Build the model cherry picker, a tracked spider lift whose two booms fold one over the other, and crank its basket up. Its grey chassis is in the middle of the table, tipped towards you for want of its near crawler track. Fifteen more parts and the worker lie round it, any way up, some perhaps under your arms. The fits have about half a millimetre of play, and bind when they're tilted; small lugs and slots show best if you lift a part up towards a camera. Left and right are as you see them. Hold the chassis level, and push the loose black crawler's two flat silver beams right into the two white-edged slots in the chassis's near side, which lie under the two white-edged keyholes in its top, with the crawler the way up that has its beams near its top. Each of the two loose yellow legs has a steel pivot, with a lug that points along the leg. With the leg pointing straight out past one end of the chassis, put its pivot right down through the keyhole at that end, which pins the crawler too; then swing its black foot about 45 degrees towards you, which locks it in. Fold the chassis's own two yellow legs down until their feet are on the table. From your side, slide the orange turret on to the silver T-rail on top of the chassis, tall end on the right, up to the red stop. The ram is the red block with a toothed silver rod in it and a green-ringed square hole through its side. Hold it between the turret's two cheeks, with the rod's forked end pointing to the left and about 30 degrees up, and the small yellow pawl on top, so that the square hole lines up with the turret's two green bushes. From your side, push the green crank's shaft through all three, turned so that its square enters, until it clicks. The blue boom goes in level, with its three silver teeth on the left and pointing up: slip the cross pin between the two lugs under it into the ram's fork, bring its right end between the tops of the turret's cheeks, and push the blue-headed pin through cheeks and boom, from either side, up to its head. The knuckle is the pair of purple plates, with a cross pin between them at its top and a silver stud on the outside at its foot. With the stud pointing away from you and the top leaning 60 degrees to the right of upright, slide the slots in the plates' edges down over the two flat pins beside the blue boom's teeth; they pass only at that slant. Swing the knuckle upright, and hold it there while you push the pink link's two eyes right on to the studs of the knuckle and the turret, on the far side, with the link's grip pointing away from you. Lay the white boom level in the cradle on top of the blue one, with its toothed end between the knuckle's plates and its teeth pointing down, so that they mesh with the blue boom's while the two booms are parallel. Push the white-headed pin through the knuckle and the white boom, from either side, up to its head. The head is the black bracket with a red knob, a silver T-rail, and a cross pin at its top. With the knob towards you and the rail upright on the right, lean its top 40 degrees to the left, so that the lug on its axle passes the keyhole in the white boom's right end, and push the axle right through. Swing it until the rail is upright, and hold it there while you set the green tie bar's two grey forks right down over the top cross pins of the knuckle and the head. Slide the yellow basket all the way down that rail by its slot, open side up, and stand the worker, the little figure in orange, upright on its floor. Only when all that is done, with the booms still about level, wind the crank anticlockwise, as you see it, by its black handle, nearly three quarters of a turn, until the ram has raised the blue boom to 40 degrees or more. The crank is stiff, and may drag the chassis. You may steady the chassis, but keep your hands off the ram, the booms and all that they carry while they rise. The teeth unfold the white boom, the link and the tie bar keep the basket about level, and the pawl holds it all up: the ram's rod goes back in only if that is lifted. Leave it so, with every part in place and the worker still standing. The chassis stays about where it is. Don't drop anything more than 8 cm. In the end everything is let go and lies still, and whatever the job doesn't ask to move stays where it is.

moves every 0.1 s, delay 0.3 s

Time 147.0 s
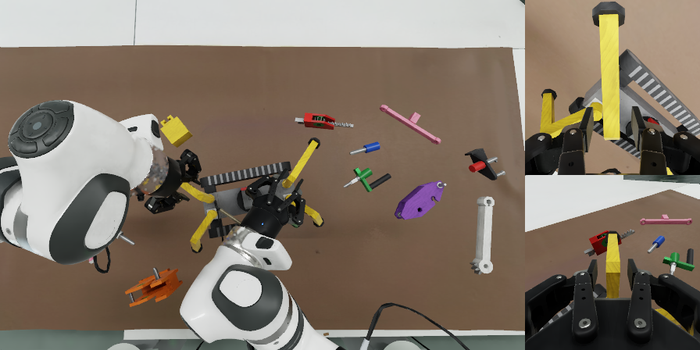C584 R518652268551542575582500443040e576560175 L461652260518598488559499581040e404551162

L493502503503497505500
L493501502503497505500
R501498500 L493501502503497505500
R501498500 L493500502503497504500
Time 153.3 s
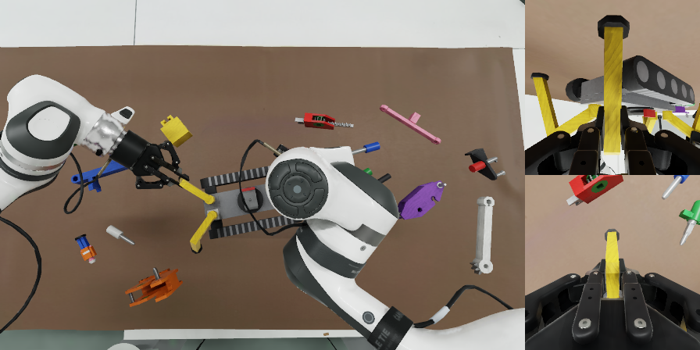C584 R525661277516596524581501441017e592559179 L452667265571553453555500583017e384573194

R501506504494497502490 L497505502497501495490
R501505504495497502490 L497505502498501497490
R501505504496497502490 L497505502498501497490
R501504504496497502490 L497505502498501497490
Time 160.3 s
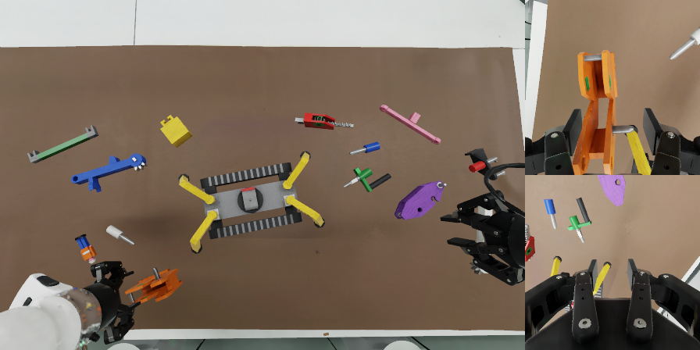C584 R584623241480598504524509403040e594547119 L429653205501600498471503596062e414562091

R490498522495498510500 L503517491500495500500
R490497520496498510500 L504514491501496500500
R490496518496498509500 L504512492501496500500e503508491
R490496517497498509500 L504511492501496500500e504509490
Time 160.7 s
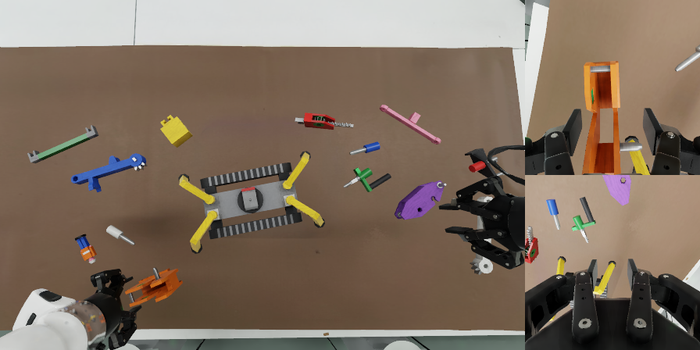C584 R584625246477597502523507403040e595546126 L428658203500600499467501594062e415566086

R490496517497498509500 L503511492501496500500
R490495515497498509500 L501509493501496500500
R490495512498498508500 L501506495502497500500
R490494510498497508500 L501503496502497500500
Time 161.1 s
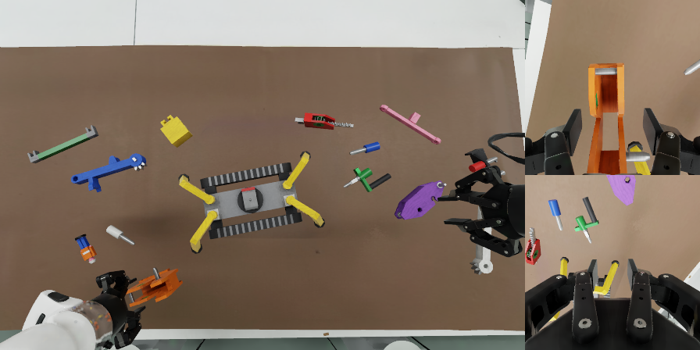C584 R585626249474597500522506403040e596545130 L429661201500600499466501594062e415566086

R489494508498497507500 L501502496502497500500
R489493507498497507500 L501501496501497500500
R489494507499497507500 L501501496
R492495507499497506500 L501501497
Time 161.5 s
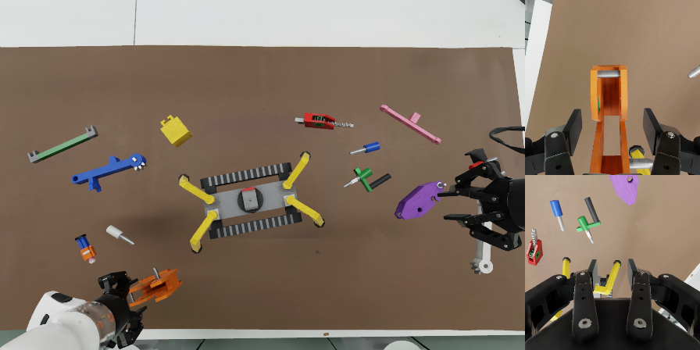C584 R585626250473596500521505402040e597545133 L429662201499600499465501594062e416567085

R495498506499498504500 L501501497
R497500503 L501500498
R498500501
hold
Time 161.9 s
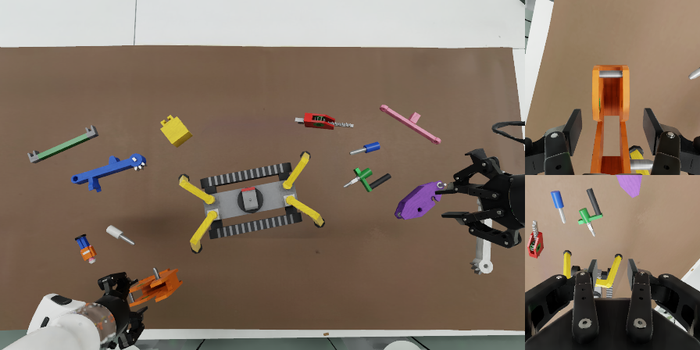C584 R583624252468595498523506403040e597545135 L429663200499600500463500593062e416568084

R499499498
R499499498
R500499498
R500499498
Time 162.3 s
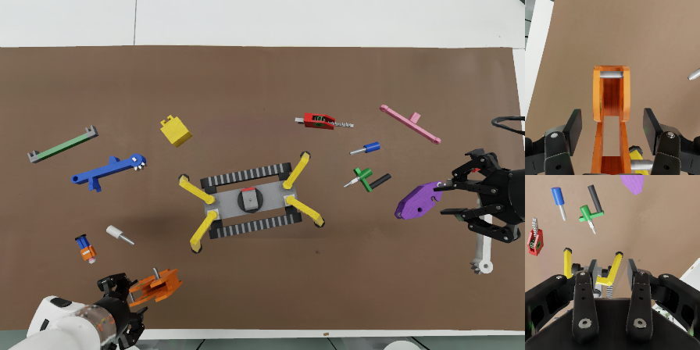C584 R582625253467594497524505403040e597545136 L429663200499600500462499593062e416568083

R500499498
R500499498
R501499498
R501499498
R501499498
R501499498
R501500498
R500500498
R500501498
R500502498
R500502498
R500502498
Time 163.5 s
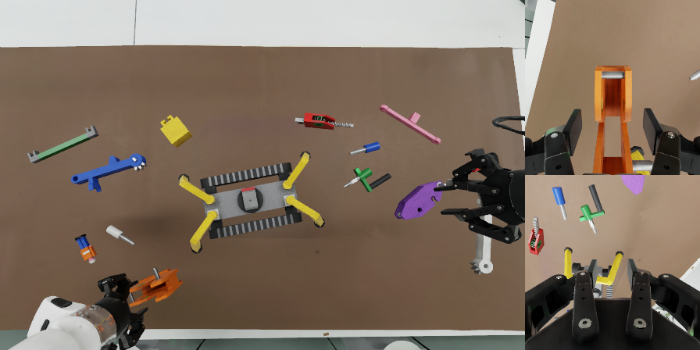C584 R582624253467594498523506403040e597545136 L429663200499600500462500593062e416568083

R500502498
R500501499
hold
hold
hold
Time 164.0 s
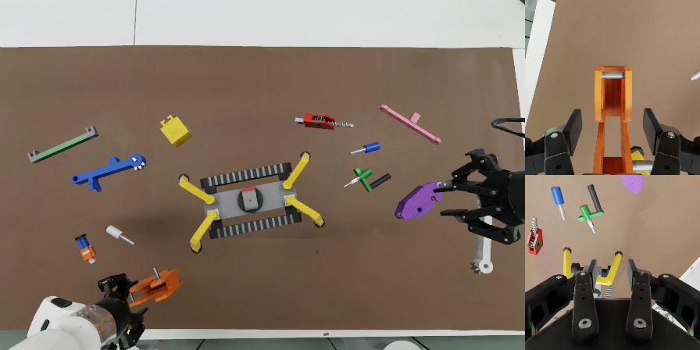C584 R582624252467594497523505403040e597545136 L429663200499600500462500593062e416568083

hold
hold
hold
hold
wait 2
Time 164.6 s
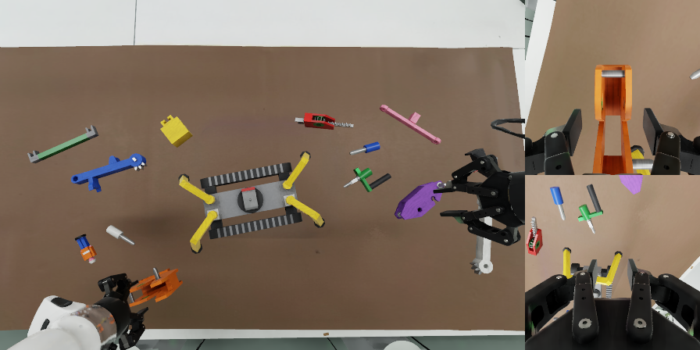C584 R582624252467594497523505403040e597545136 L429663200500600500462500593062e416568083

hold
L499509500
L499517500
L499522500
L499525501
L499524502
L499521502
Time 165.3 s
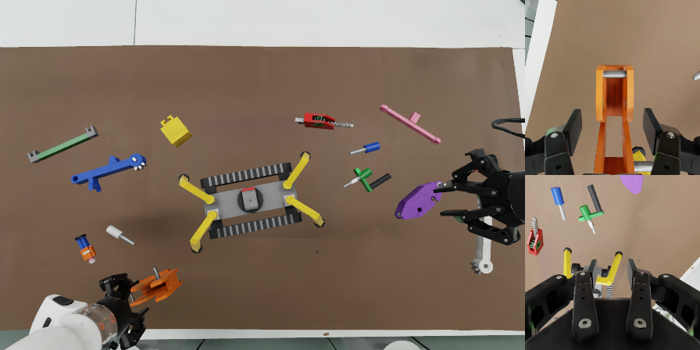C584 R582624252467594498523505403040e597545136 L429664199500600498462502593062e416567085

L499518502e506500502
L499517502503501501500e507502500
L497516502503501501500
L494516503504501501500
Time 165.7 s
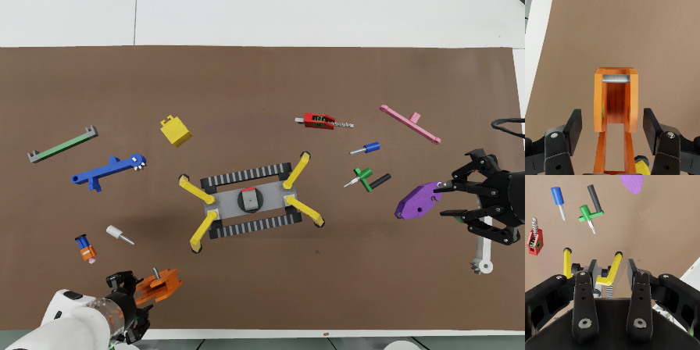C584 R582624252467594497523505403040e597545136 L430669199500600497462503592062e416565087

L493513504503501501500
L493510504503501501500
L494507504
L494506504503501501500
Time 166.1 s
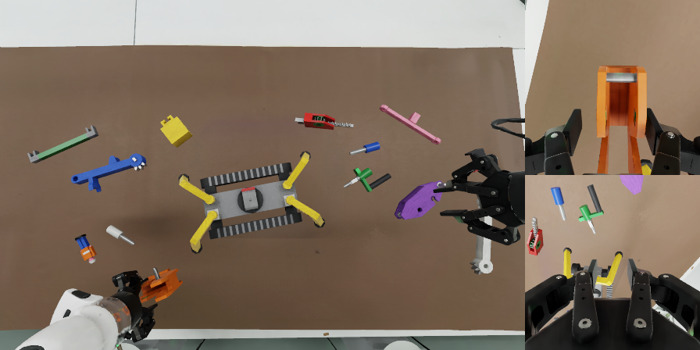C584 R582624252467594497523505403040e597545136 L431672199500600498462502592062e416564088

L494506504503501501500
L494506504503501501500
L494505503
L495503503
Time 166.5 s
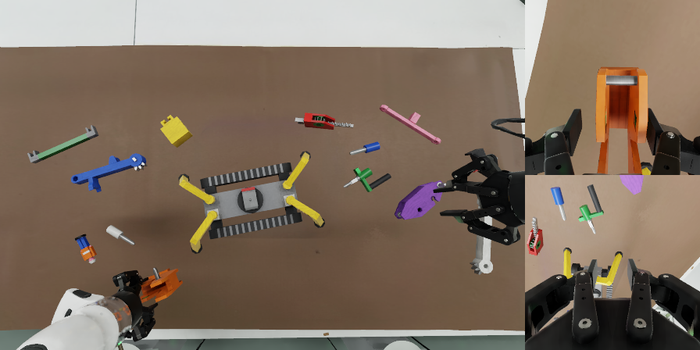C584 R582624252467594497523505403040e597545136 L431673199500600498462502592062e417564089

L496500502
L498499502
hold
hold
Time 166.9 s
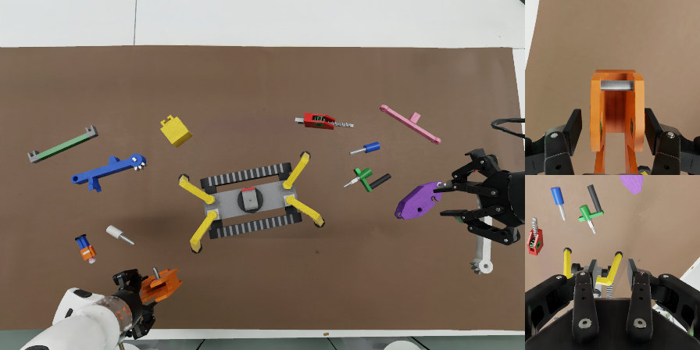C584 R582624252467594497523505403040e597545136 L429675199499600500463500593062e417564089

hold
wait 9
L500499500500500500460
L500499499500500500460
L500499499500500500460
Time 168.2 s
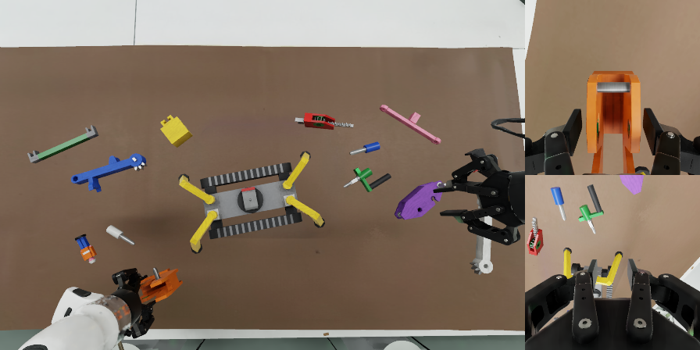C584 R582624252467594497523505403040e597545136 L429675200499600500463500593062e418564089

L500499499500500500460
L500499499500500500461
L500500499500500500461
L500499499500500500461
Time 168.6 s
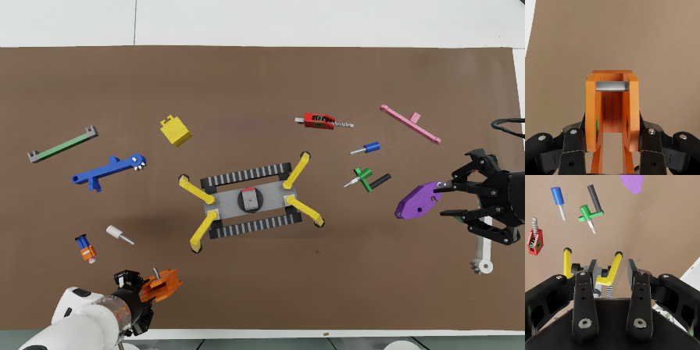C584 R582624252467594497523505403040e597545136 L429674200499600500463499593039e418564089

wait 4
L500497499
L500495499
L500487499
L500480500
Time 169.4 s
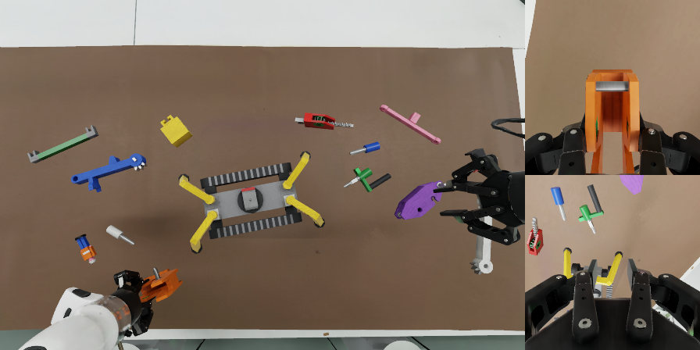C584 R582624252467594497523505403040e597545136 L429674200499600500463499593039e418565088

L500470501
L499461502
L497469503e504511489
L495479503e504507494
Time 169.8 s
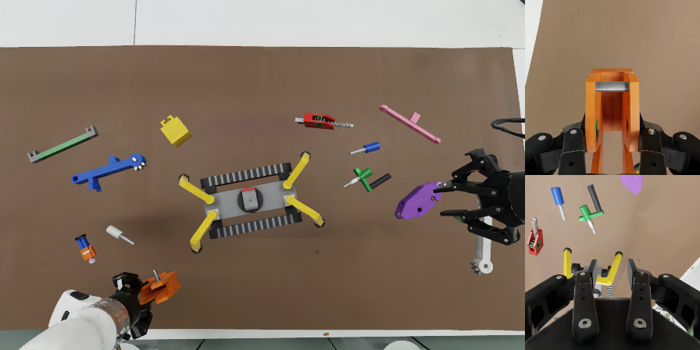C584 R582624252467594497523505403040e597545136 L430671199500600500462500593039e418567085

L493489503
L492495503
L493497504
L493497504
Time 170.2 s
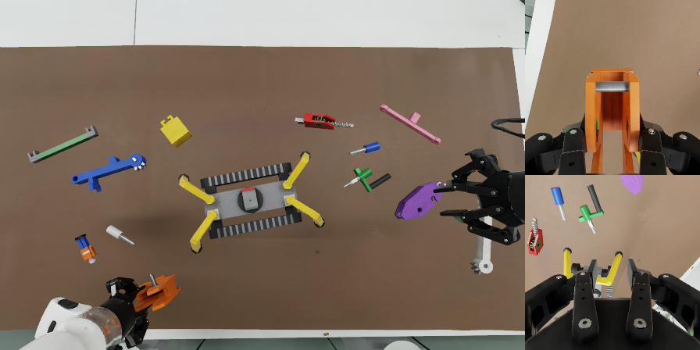C584 R582624252467594497523505403040e597545136 L431664199501600501463499593039e418571081

L495497504
L498497503
L500499502
hold
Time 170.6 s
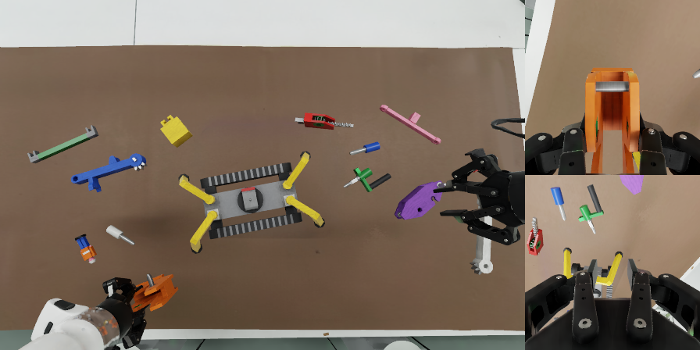C584 R582624252467594497523505403040e597545136 L429663199499600501463498593039e419571081

L502502500
L502502500
L502502500
L502501500
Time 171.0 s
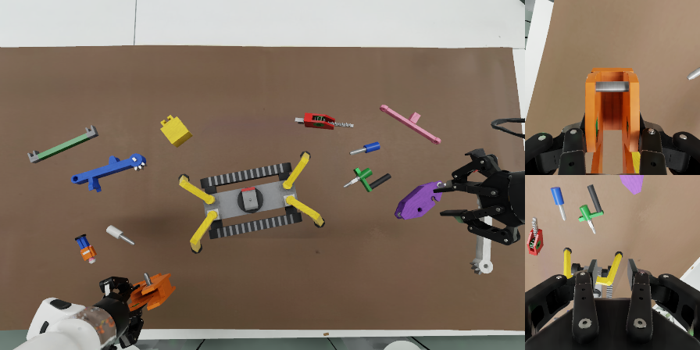C584 R582624252467594497523505403040e597545136 L429663200499600501463498593039e419571081

hold
hold
hold
hold
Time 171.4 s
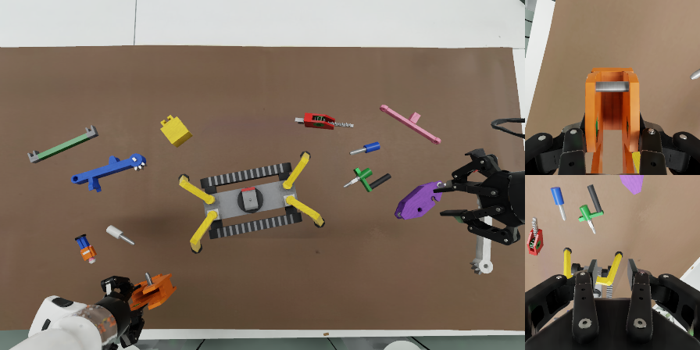C584 R582624252467594498523505403040e597545136 L429663200499600500463500593039e419570082

hold
R488503508496504501500 L500489507
R476507515493508502500 L500478514
R474506517493507502500 L500477515
R467507523492506503460 L502472518
R464507527492504504460 L504469520498500499490
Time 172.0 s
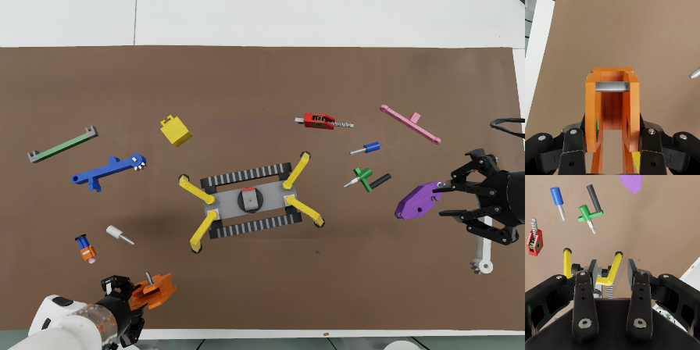C584 R580625252467594496520503402040e597545137 L429661201499600501463499593039e419569083

R460507529491504505461 L505465523
R467505525493503505476 L505472519
R465505524493503505491 L508472520497502499490
R463505524493502505500 L511471522497503499490
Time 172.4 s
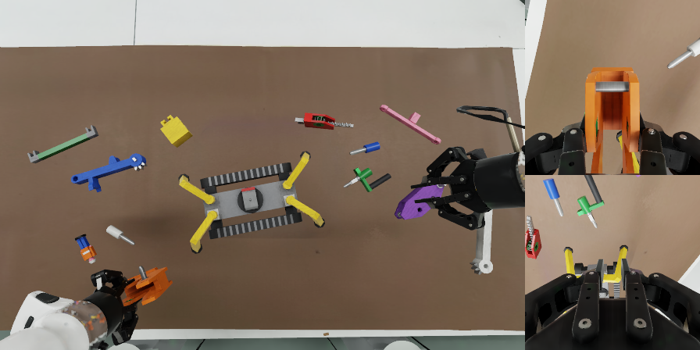C584 R571629258467594491515496401010e598546146 L429652207499600502463497593039e421567086

R458506525493502505500 L514467524498503499490
R464504521494502505500 L513472520498502499490
R463506522493502505500 L516472521498502499490
R462507523493502505500 L520472522497502499490
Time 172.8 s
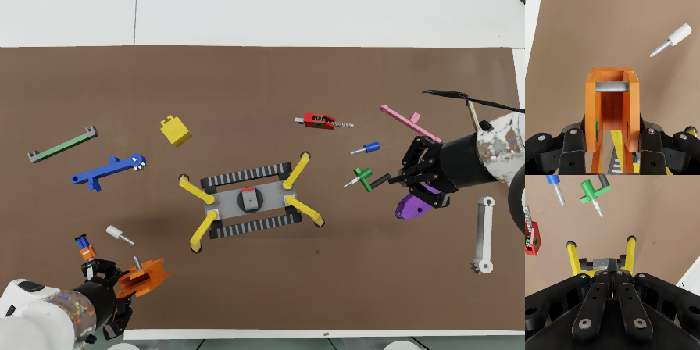C584 R561633264465593486513490401000e598548156 L431643214499600502464498593039e422563092

R458508524493502505500 L524470525498503500490
R465506520493502505500 L522476521497502500490
R464508520493502504500 L526478522
R463509520493502504500 L530479523497501500490
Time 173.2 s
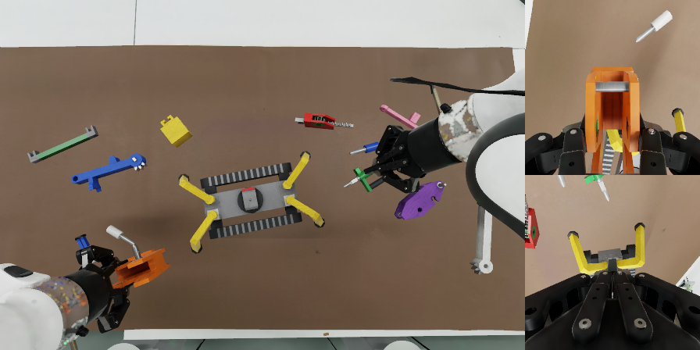C584 R551637269463591482512485402000e598551166 L435633221500600503467498594039e422559099

R459511521492503504500 L535478525
R465508518493502503500 L532482520
R465511517493502503500 L536485519498501500490
R465513516493503502500 L539487520
